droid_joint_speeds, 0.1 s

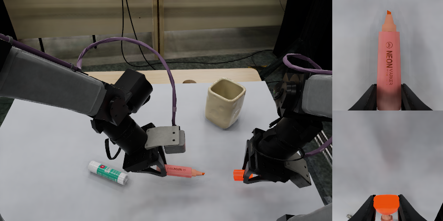R joints -10 75 37 -51 -18 92, 192 -212 65, 6 30 -95, -98 20 0, 22. L joints -35 99 51 -26 30 54, 224 -27 53, -9 -54 -84, -100 6 7, 23. Camera -126 -25 578, 71 -3 -70, -4 -100 0

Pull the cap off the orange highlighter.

[0.00, 0.01, 0.01, 0.00, 0.00, 0.01, 1.00, -0.01, 0.03, 0.04, -0.06, 0.00, 0.01, 1.00]
